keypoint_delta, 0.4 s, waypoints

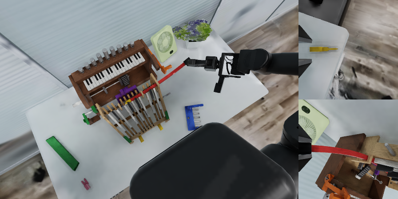R 195 689 407, -88 37 28, -45 -85 -29, 20. L -346 782 -223, 0 100 0, -79 0 62, 28. Camera 848, 0 95 31, 100 0 0

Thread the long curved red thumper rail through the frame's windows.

R474523484491488494499495499 L500500500496500503503500497
